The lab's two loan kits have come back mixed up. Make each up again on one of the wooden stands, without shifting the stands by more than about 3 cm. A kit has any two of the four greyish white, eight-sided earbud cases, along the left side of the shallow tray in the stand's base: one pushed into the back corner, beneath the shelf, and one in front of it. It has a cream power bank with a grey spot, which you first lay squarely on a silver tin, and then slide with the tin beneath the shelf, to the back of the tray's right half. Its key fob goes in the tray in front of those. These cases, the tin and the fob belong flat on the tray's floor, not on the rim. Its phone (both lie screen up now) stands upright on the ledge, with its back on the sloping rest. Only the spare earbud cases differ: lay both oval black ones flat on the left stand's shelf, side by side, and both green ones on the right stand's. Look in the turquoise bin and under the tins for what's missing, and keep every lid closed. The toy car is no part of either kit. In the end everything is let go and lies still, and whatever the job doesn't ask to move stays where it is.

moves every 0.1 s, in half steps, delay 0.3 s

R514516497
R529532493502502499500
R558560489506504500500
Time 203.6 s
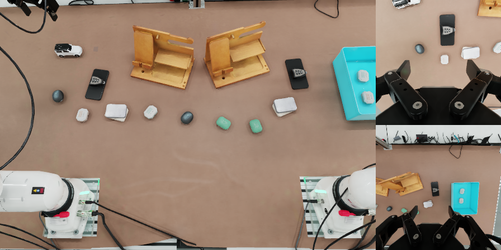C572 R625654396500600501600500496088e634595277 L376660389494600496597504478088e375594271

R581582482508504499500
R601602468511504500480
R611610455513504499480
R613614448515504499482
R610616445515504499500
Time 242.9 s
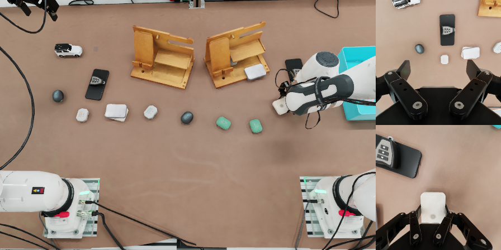C572 R600759351499600500540501408066e623599287 L376660389494600496597504478088e375594271

R409472631497512493490
R407506638496512491490
R405534643495512491490
R416568633494510489490
R426590620495510491490
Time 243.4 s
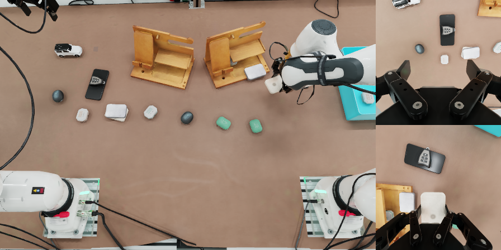C572 R586738369496600502536503407066e623598283 L376660389494600496597504478088e375594271

R448598588495508491490
R464594563495506493490
R479570536495506493490
R486546518496506495490
R491528510497506497490
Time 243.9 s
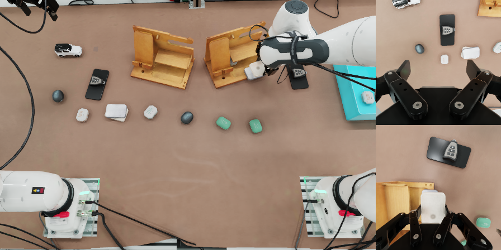C572 R574744390498600502533503406066e614608298 L376660389494600496597504478088e375594271

R493520503497506497490
R494522500497506497490
R495522498496506495490
R496522500496504495490
R494520502
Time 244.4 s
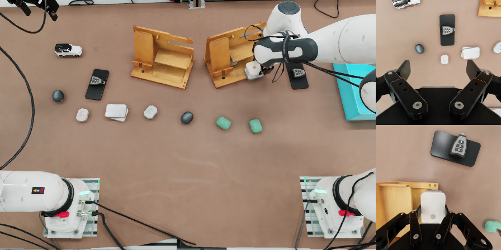C572 R572748393498600501532502405066e611613303 L376660389494600496597504478088e375594271

R497516503
R500508504
R503502503
R505496502
R507492502
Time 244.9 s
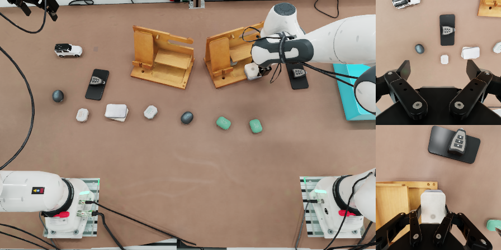C572 R571751393499600499530500405066e609614304 L376660389494600496597504478088e375594271

R508494499
R507494497
R505496496
R503496497
R502496495
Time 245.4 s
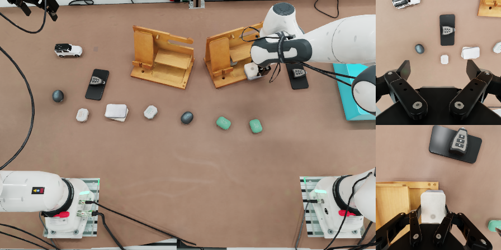C572 R571752394500600499530499405066e609615305 L376660389494600496597504478088e375594271

R502496495
R502496495
R502496495
R502496495
R502496495
R502496495
R502496495
R501498497
hold
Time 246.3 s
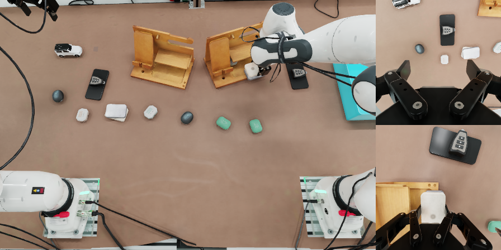C572 R571751394500600500530499405066e609615305 L376660389494600496597504478088e375594271

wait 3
R501510502
R501518504
R501524504
R501530508
R498528511
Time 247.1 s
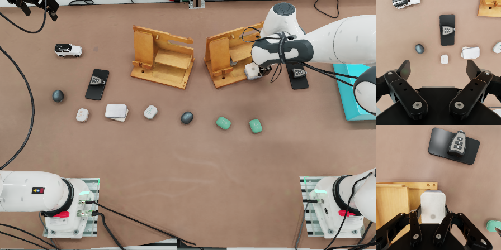C572 R572751393501600499530499405066e609614304 L376660389494600496597504478088e375594271

R497526514
R496524517
R496522517
R496520517
R496520517
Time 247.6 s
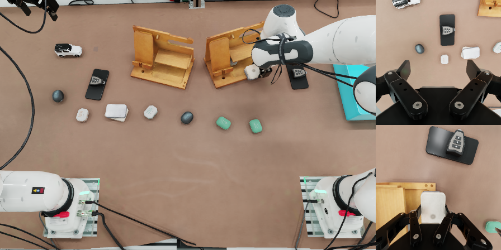C572 R572752392501600498530498405066e609615305 L376660389494600496597504478088e375594271

R495518515501500502514
R496514512501500502510
R496508512501500502510
R495500510499500503505
R497498503
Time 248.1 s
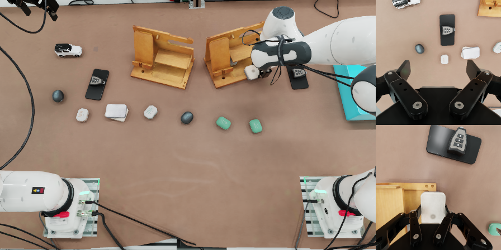C572 R572754392501600499530499405069e609615305 L376660389494600496597504478088e375594271

hold
R498500494
R495500493
R495500493
R496500495
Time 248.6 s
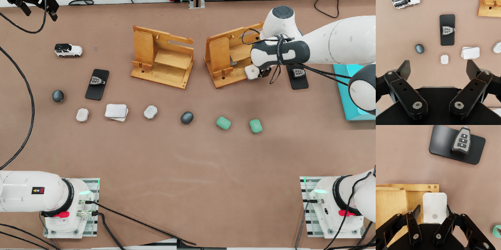C572 R572755395501600501530500405076e608617306 L376660389494600496597504478088e375594271

R499500496
R502486493
R503472490
R503458486500498500500
R506442481502496499500
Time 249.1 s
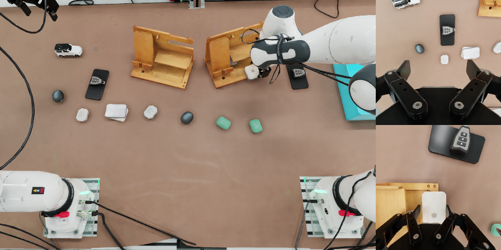C572 R572755394500600499530499405076e609616306 L376660389494600496597504478088e375594271

R509446473502480499500
R513456467502466499500
R518470457502448499500
R523480453503436497500
R526484451505428496474
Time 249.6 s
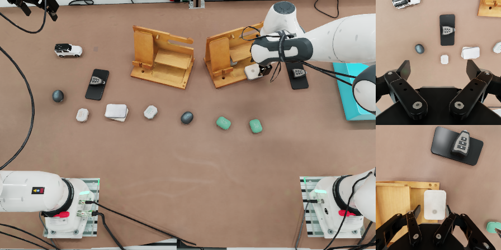C572 R571751394499600499535499406076e610615305 L376660389494600496597504478088e375594271

R527482453507426495474
R527482453507424495475
R528480455507422495491
R526480456507422497500
R527480458509422496500
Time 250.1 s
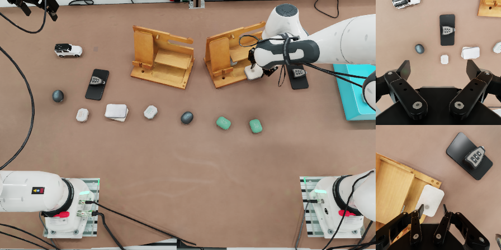C572 R572750388499600498570499429054e612612303 L376660389494600496597504478088e375594271

R526480456510422498500
R526480456510422498500
R525480454510422498500
R528480455509422496500
R527482458509428496500
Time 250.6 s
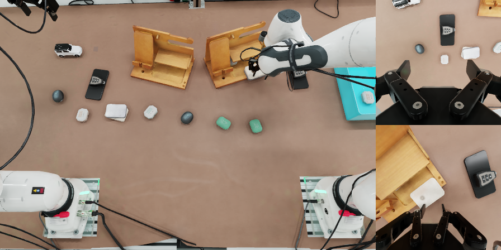C572 R574749382499600499596500472050e616609300 L376660389494600496597504478088e375594271

R524482461507436497500
R521482466507450497500
R522482473507460497500
R520484480507474497500
R518484485507484497500
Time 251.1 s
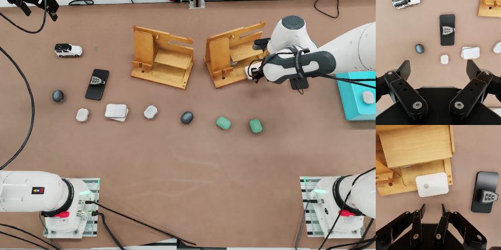C572 R575749377498600500599502517050e619606298 L376660389494600496597504478088e375594271

R517484487507492497500
R515484488507496497500
R515484488507496497500
R515484488507496497500
R514486486507498497500
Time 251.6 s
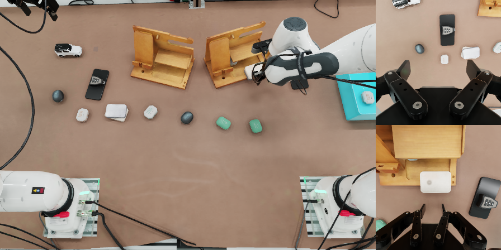C572 R576749375498600500596502529050e620605297 L376660389494600496597504478088e375594271

R510490488
R505494492
hold
R497502503
R496504506
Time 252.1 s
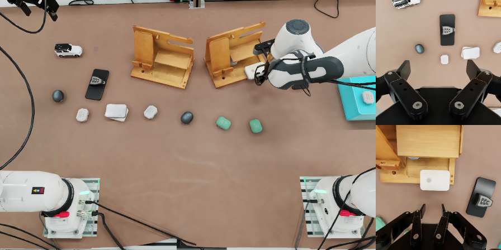C572 R578747374499600503595500532050e621603294 L376660389494600496597504478088e375594271

R496506506
R496506506
R496506506
R496506506
R496506506
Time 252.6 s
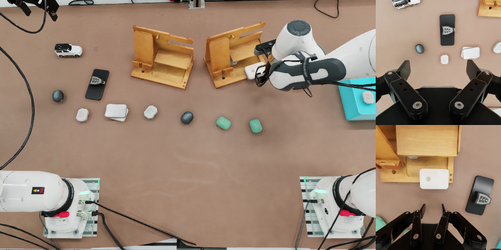C572 R578746373499600504595500531050e621603293 L376660389494600496597504478088e375594271

R496506506
R496506506
R496506506
R497506503
R499504503
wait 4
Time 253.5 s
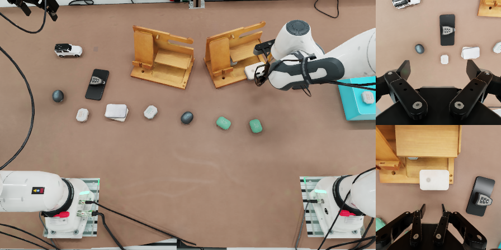C572 R578747374499600504595500531050e621603294 L376660389494600496597504478088e375594271

hold
R499514503
R499530509
R497548514
R495560521
R494556530
R492548535
R491532538
